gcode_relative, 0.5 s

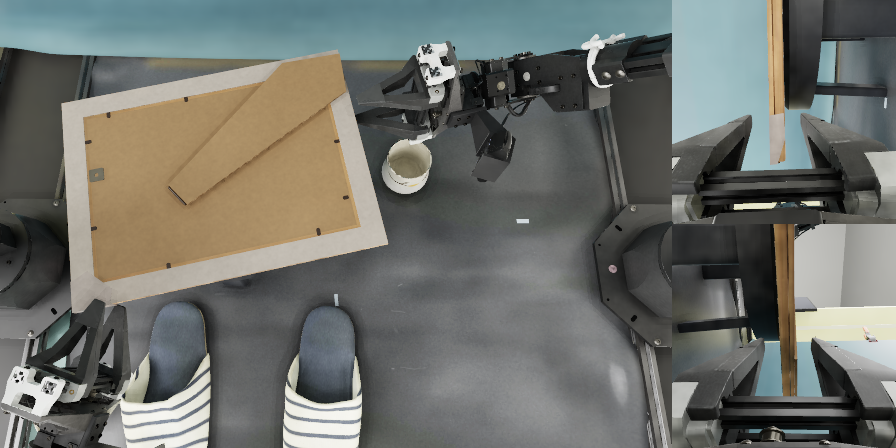R 170 -29 180, -24 97 0, 2 0 100, 39. L -82 254 179, 96 -29 2, 2 0 -100, 40. Camera -128 -2 681, 29 2 -96, 1 -100 -1

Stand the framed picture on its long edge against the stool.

T1 G91 G1 X-5.0 Y23.8 Z-1.5 A-0.1 B-0.3 C-0.2 S0.0
T2 G91 G1 X24.9 Y-5.5 Z1.1 A0.1 B0.3 C-0.1 S0.0
